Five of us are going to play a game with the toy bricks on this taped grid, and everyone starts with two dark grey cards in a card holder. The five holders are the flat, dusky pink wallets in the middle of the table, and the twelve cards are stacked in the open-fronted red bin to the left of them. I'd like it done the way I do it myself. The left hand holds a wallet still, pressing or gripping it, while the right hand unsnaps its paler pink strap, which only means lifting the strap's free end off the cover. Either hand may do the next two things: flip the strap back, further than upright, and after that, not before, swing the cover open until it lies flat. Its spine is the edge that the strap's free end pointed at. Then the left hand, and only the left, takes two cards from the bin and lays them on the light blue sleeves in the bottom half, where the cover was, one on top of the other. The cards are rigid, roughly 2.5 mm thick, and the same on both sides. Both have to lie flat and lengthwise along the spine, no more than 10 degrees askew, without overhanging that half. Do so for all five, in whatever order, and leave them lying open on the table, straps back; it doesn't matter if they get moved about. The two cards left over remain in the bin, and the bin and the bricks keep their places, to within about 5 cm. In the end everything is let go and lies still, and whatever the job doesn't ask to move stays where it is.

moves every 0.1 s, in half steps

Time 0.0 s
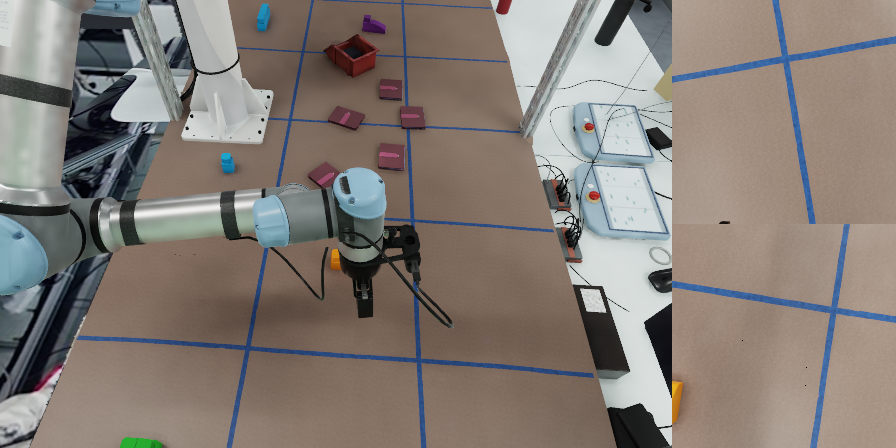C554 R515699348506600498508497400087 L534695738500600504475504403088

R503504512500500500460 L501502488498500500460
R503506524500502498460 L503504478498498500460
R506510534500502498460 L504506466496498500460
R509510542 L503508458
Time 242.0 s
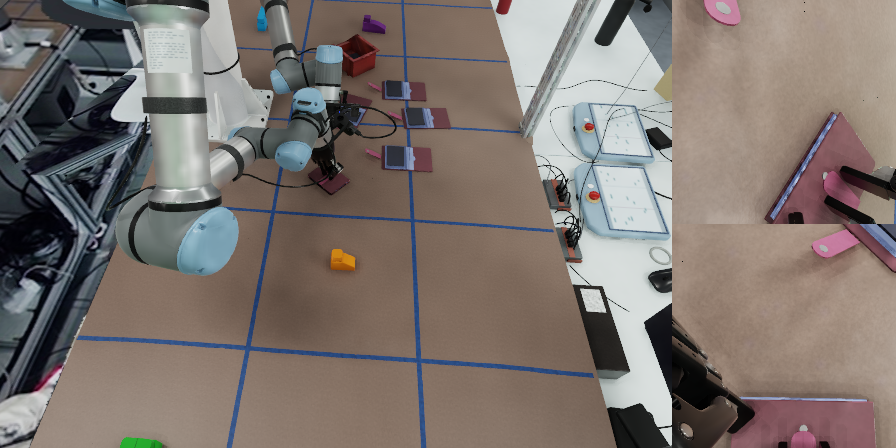C554 R497746471515598514570500428025 L493746483496580440495439421000

R500500500500500500474
R500500500500500500474
hold
R498500502500500502482
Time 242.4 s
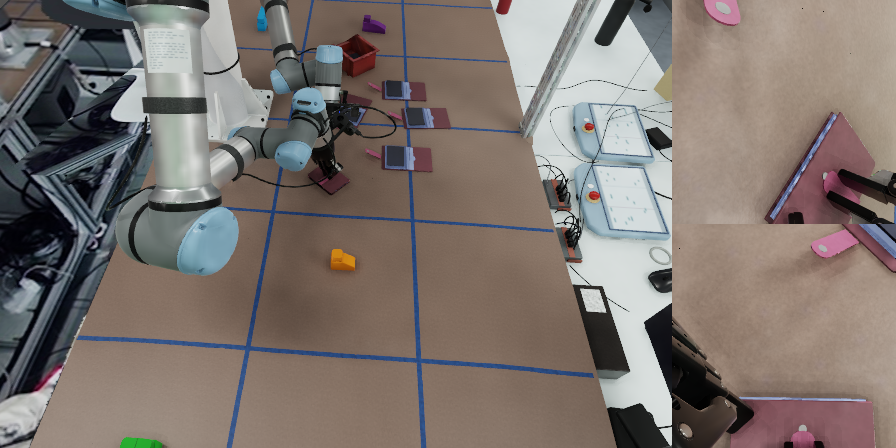C554 R497746471515598514570499428017 L493746483496580440495439421000

R498500502500500502483
R498500502500500502483
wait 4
R498496500508500494490
R498492500515500485490
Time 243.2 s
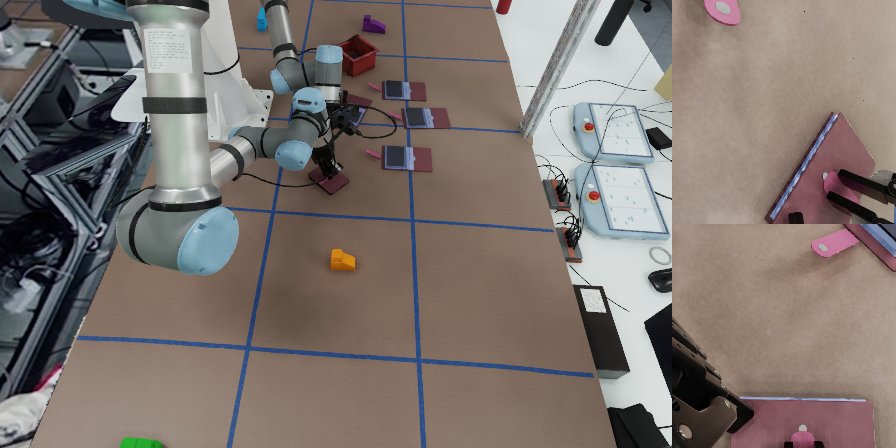C554 R497746471516598514570500428017 L493746483496580440495439421000

R498486498527500474490
R496482498536500464490
R494478496542500457490
R494476494545500455490
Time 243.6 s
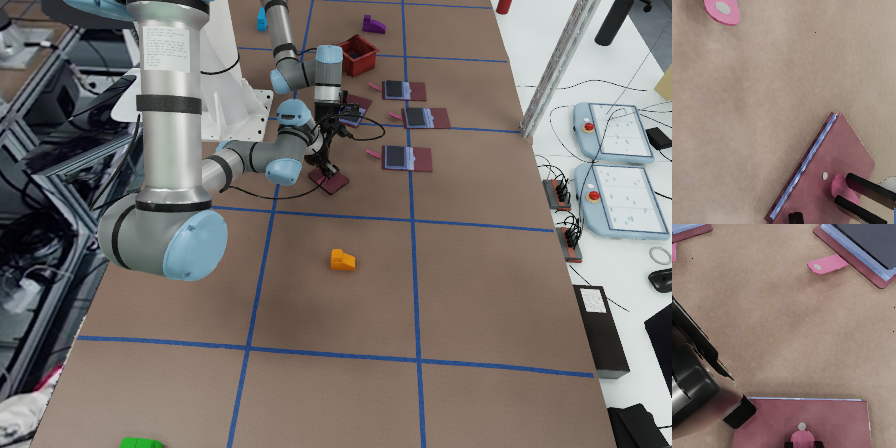C554 R496745471528592527570499428017 L493746483496580440495439421000

R492474492547500453490
R490474493549500451490
R492480492538500464490
R494484494527500474490
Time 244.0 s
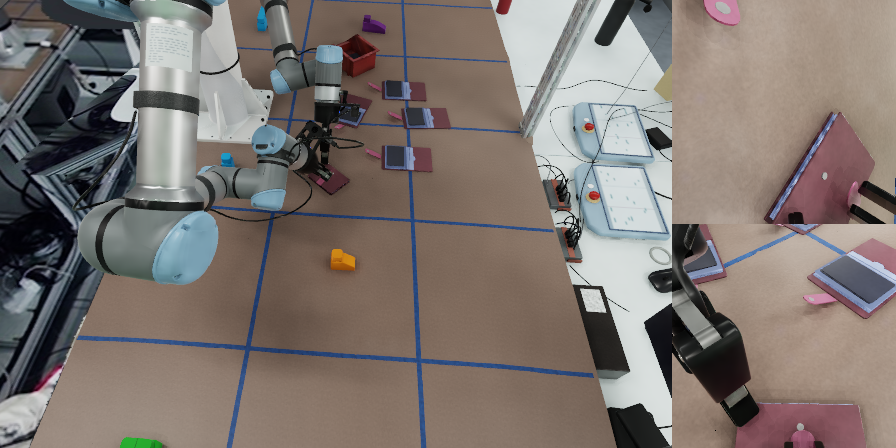C554 R496742470545579543570499428017 L493746483496580440495439421000

R496490496515500487490
R496494498508500494490
hold
hold
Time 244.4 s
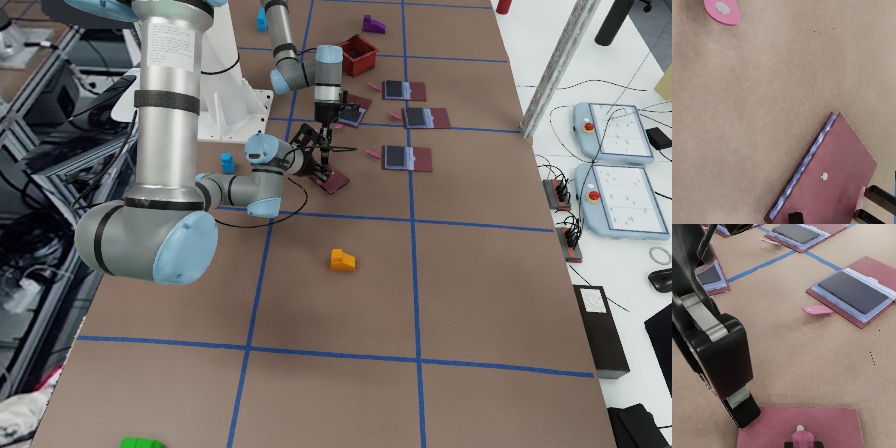C554 R495741470548575546570500428017 L493746483496580439495439421000

hold
hold
hold
R500502500500498500514 L498492504
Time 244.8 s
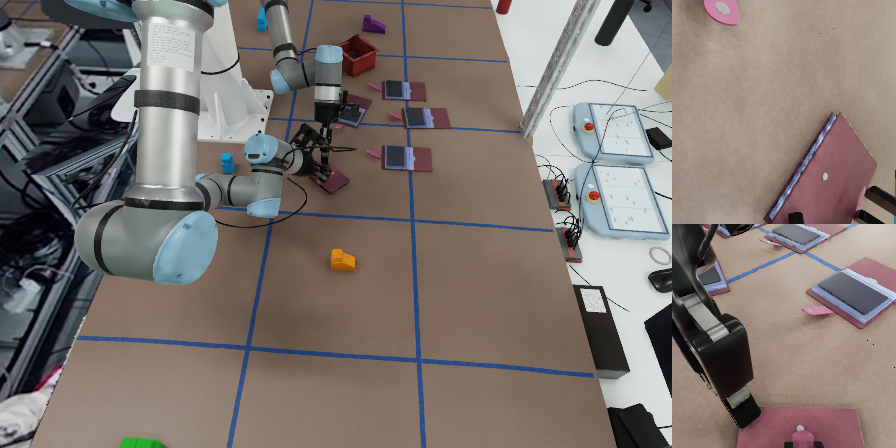C554 R495741470548575546569500428017 L493746483496580439495439421000

R500502500500498500514 L498480506
R500502500500498500514 L499470510
R500502498500500500514 L501462514
R502500498500500500513 L503462522
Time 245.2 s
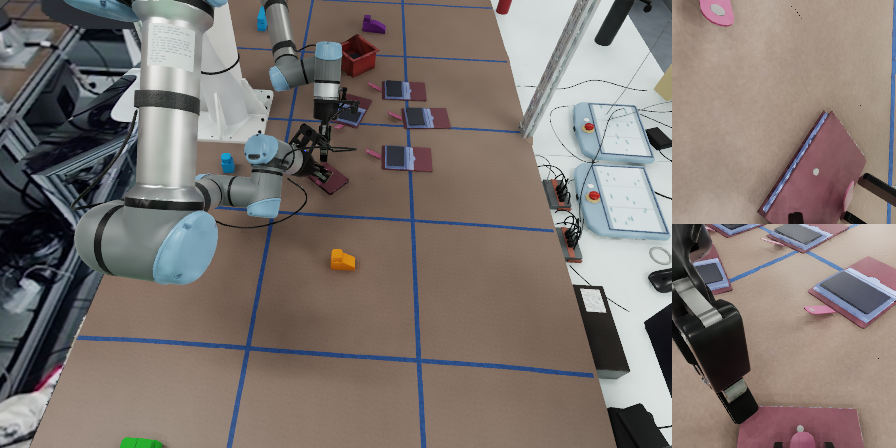C554 R495741470548575547570500429031 L493743484496580440495440421000

L506462528
R506502504491500511500 L506466534
R513504509479500521500 L506468536
R517504515472500530500 L506472540
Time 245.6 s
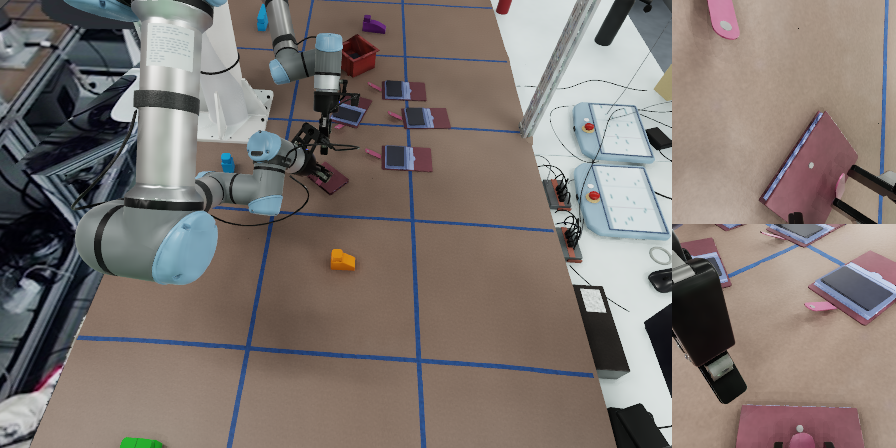C554 R495741470546577545570500429031 L493739486496580440495440421000

R521506519466500536500 L507476544
R523506519466502534500 L507480546
R525506521468502534500 L507482548502498500500
R525508521468502534500 L507486548504496502500
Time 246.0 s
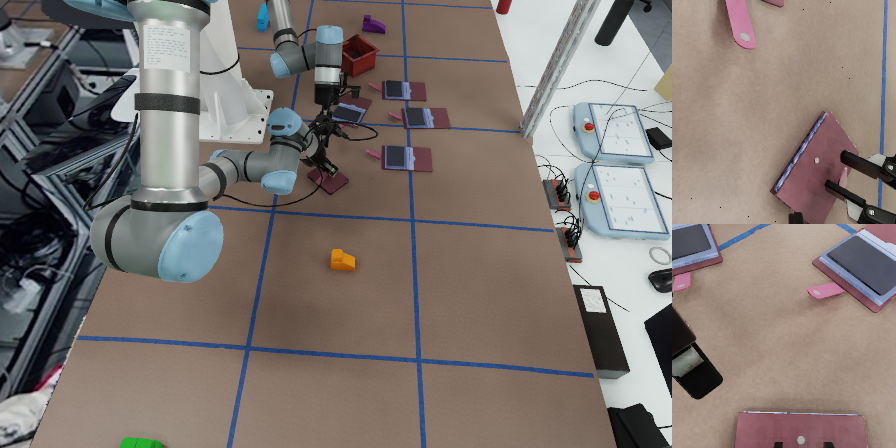C554 R498743473534588534570500429031 L493736491496580440495440421000

R525510521466502534500 L507486550506494502500
R527510512462500538500 L507488550506494502500
R526510504460500540500 L507488552508492502500
R526508492464500536500 L507490552508492502500
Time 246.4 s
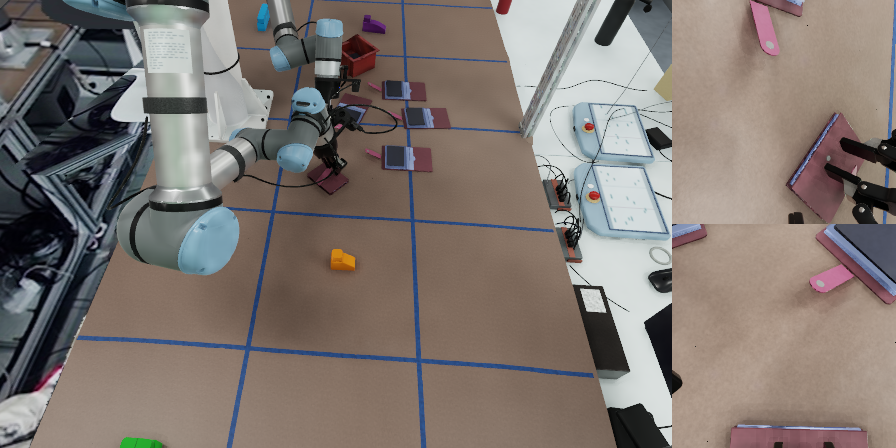C554 R501744475520596520570500429031 L494734497497581441497441419000

R525508482470500532500 L509490552508492502500
R515500475477502523500 L509490554508492502500
R506492472485502515500 L509490554508492502500
R503490478490502509500 L507492542506494502500
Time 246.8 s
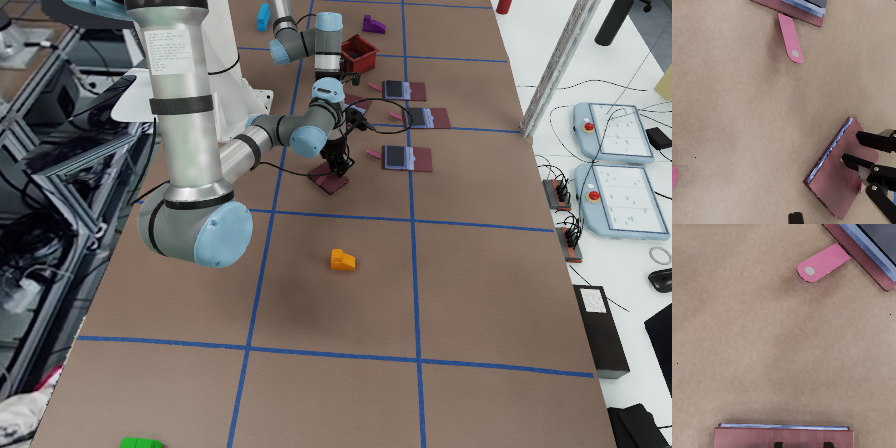C554 R503745472508599507570500429031 L494733503498583444500444417000

R497484480496500504500 L507492542506494502500
R493476484 L507492542506494502500
R493480488 L508494534504494502500
R489480485 L508494538506494502500
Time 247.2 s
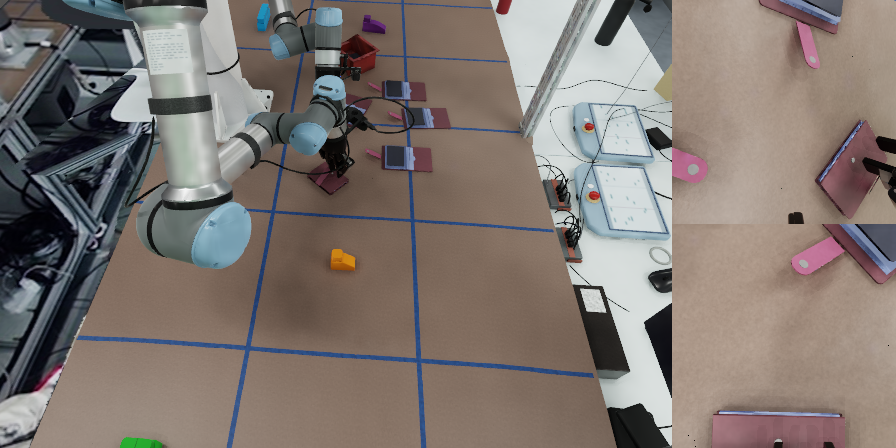C554 R502743471506600506570500429031 L495732508499584446503446416000

R487478483 L508494540506494502500
R489482485 L508494534506494502500
R487482483 L508494538506494502500
R485484481 L508494540506494502500
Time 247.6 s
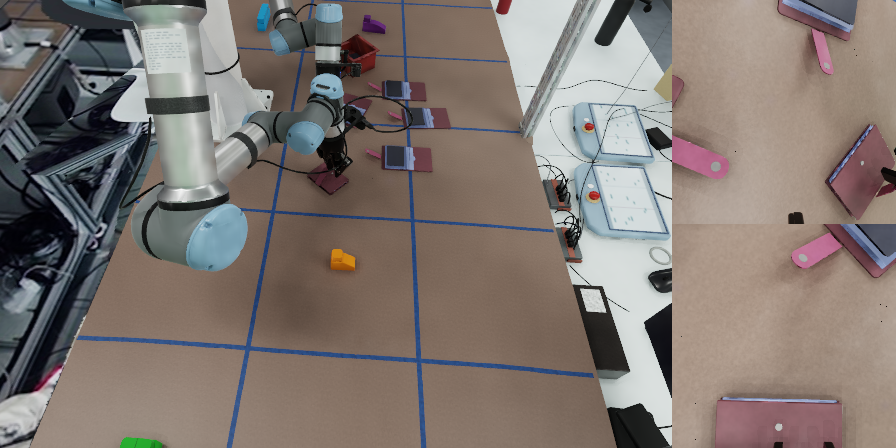C554 R501740469506600506570500429031 L495731511499585448505448415000

R481486477500508500500 L509494544506492502500
R478488475500514502500 L509494546506492502500
R474492473500522502500 L509492548506492502500
R472494474500528502500 L509492550508492502500
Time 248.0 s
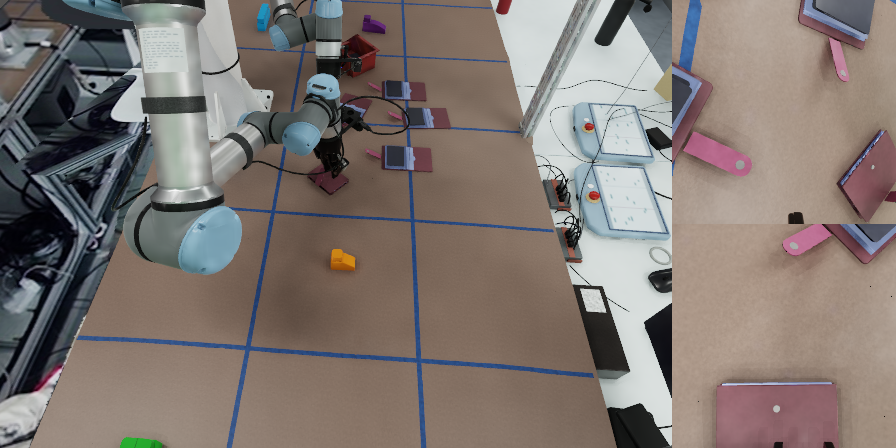C554 R499739467506600506568500426031 L496731516500586450508450414000

R470498472502534502500 L509492550508492502500
R470500472504538502500 L509492550508492502500
R470504472504542500500 L509492550508492502500
R470506472506546500500 L509494550508492502500
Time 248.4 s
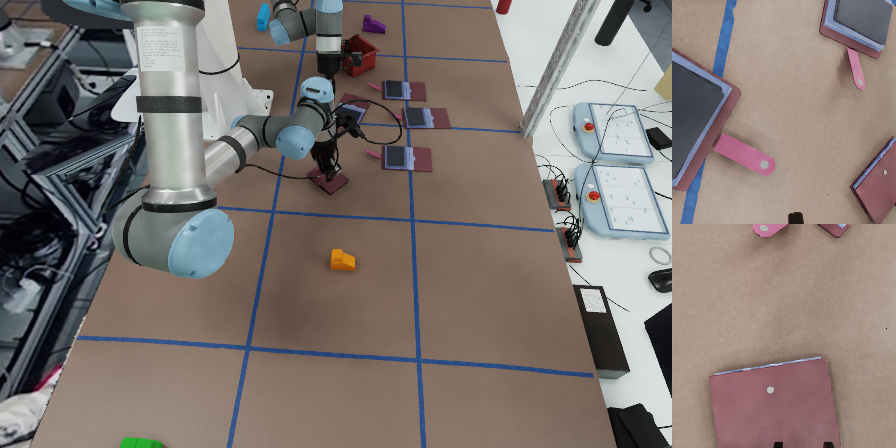C554 R495739463506600506554502416031 L496730522501588453511453412000

R470506474506546500500 L509494550508492502500
R472508474506546500500 L509494552508492502500
R472510474506544500500 L509494552508492502500
R472512476506542500500 L509494550506492502500
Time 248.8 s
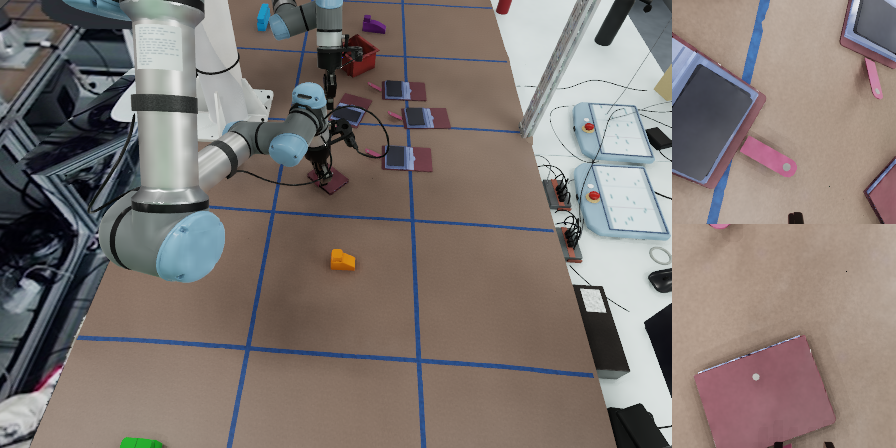C554 R491740460508599507537504407031 L497729528502590456514456411000

R479510481506532500500 L508494540506494502500
R481512483506530500500 L508494538504494502500
R483512485506526500500 L508494536504494502500
R483512485506524500500 L506496534504496502500
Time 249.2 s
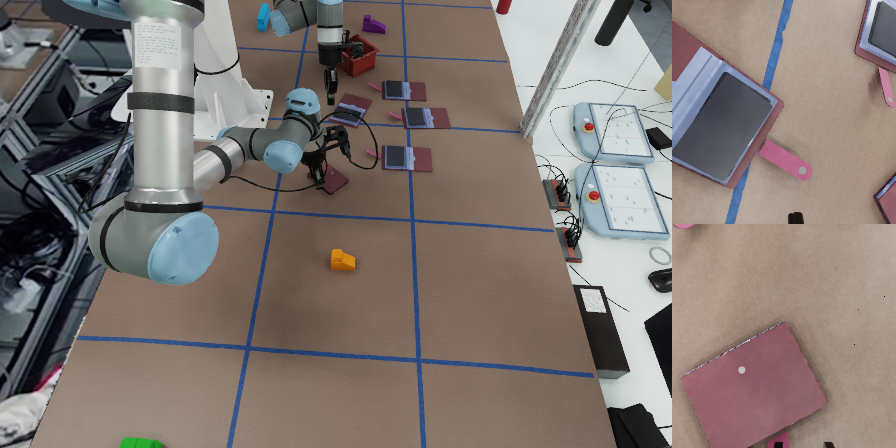C554 R489741458509599509526506404031 L498728531502590457517458411000

R483512485504522500500 L506496532504496502500
R485514485504522500500 L506496532506496500500
R485514485504520500500 L506496530506496500500
R487512487504518500500 L506496528504496500500
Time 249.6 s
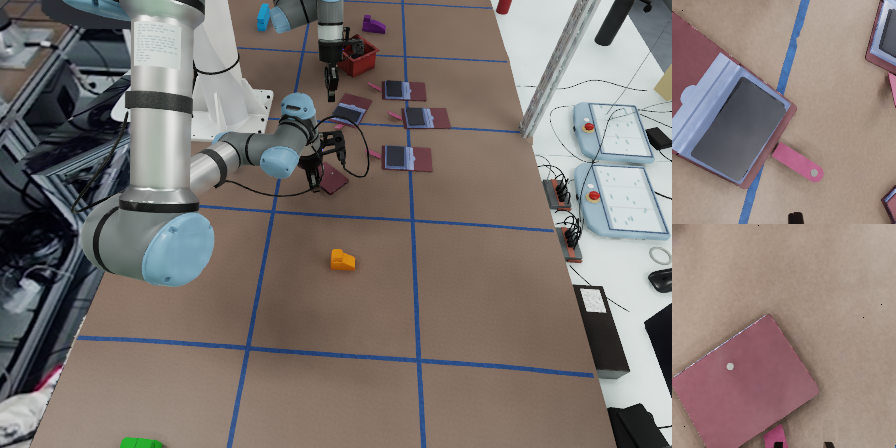C554 R487742456510599510516508402031 L498728535502591459518460410000

R489512489504516500500 L506498526504496500500
R489512489504514500500 L505498524
R491512490504512498500 L505498522504496502500
R491512490502510498500 L505498520
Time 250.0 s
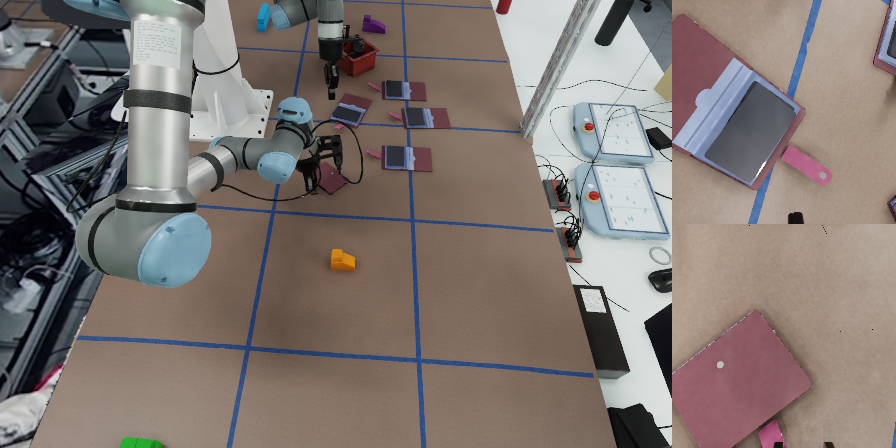C554 R486743455511599511510510401031 L498728538503592461520461410000

R493510490502510498500 L505498520
R494510492502508500500 L505498518
R494508492502508500500 L505498516
R496506494 L505498514502498500500
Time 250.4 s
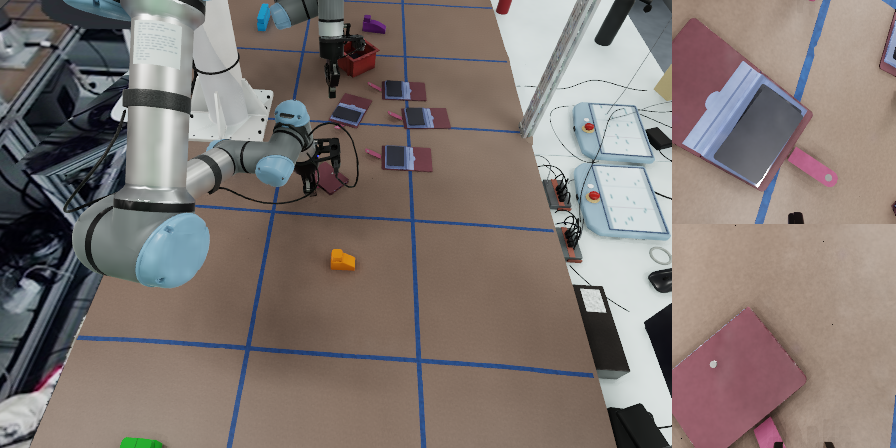C554 R485744455512599512507511401031 L499728539503592461521462410000

R496506494 L505498512
R498504496 L503498512
R498504496 L505498512502496500500
R498504496 L505498512
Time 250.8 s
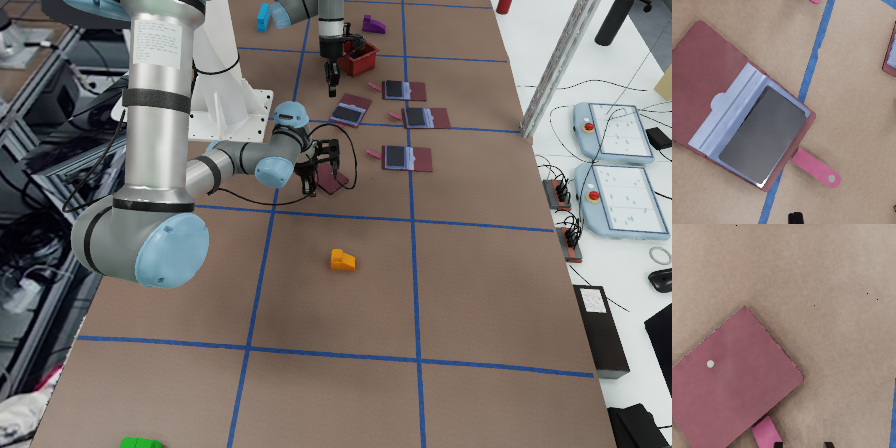C554 R485745454512599512506512401031 L499727540503592462521462410000

R498504498 L505498512
R500502498 L505498512
R500502498 L505498512
L505498512
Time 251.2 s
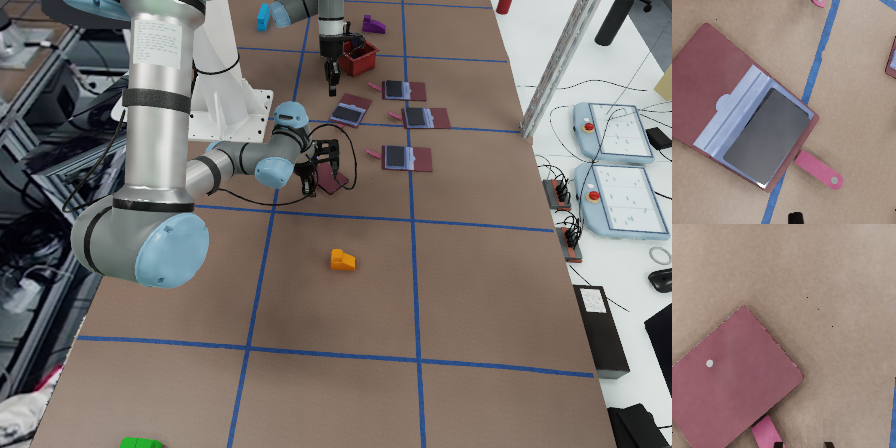C554 R485745454512599512505512401031 L499727541503593462522463410000

R500502498 L505498512502498500500
R500502496 L503498512
R500502496 L503498512
R500502498 L503500510
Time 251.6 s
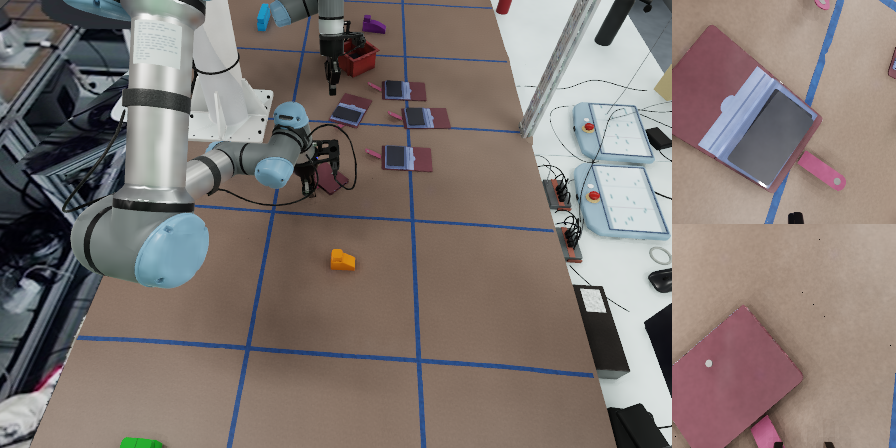C554 R485745454512599512505511401031 L499727542503593463523463410000

L502500508
L504500506
L504500504
L504498504
L504498504
L502498504
L502500504
hold
L502500504
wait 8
R504500502508514496500 L501498510502498502500
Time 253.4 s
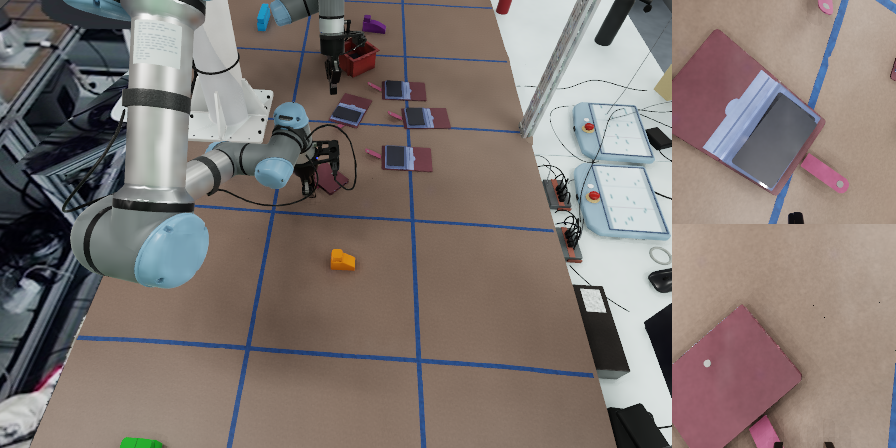C554 R485745454512599512505511401031 L500727543504593463523463410000

R508498506516528493500 L503498522504496502500
R512498507521540491500 L504496532506494502500
R515498509525546490500 L504496540506494502500
R517498511529550490500 L505496544506492502500
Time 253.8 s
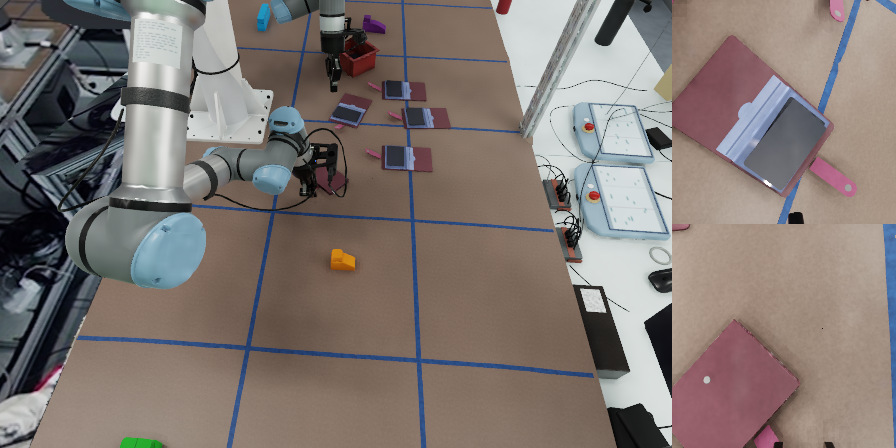C554 R486745455518597517492519402031 L500727547504594465525465410000

R519498511531552490500 L505496546506492502500
R519498511534552492500 L505496548508492504500
R519498511534552492500 L507498548508492504500
R519498511536552494500 L507498548508492504500
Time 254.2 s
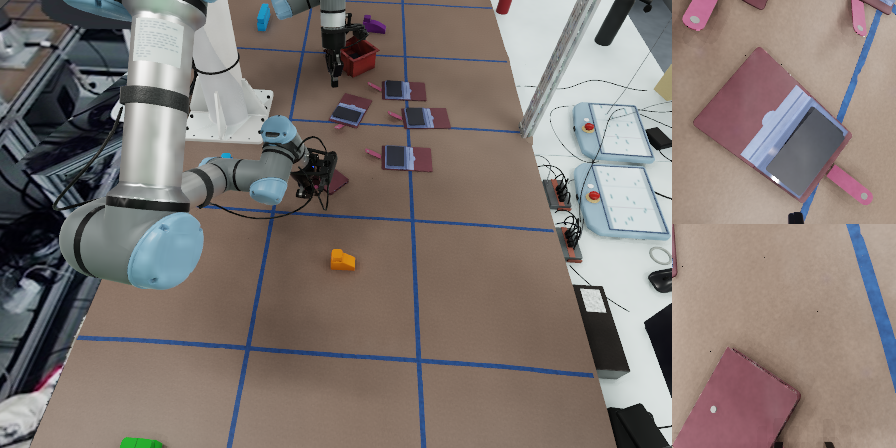C554 R488745456525594525474531408031 L501726552504595468528468409000

R519498511538552496500 L507498548508492502500
R519498511538552498500 L505498548506492502500
R519498511540552498500 L505496548506492502500
R521502515542550499500 L505496548506492502500
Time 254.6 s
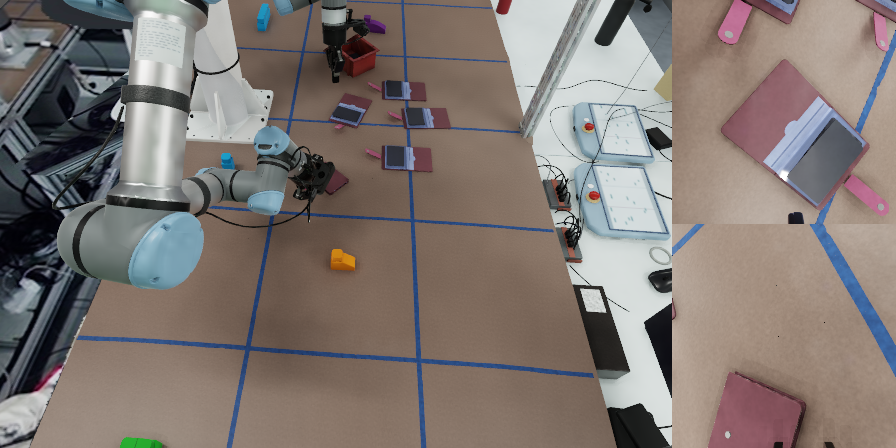C554 R491745458534588533454546424031 L501726558504596471532471410000

R525504519542550499500 L505498548508492502500
R523508519532538500500 L505498548508492502500
R521510519522526501500 L507498548508492504500
R519508519514514501500 L507498548506492504500
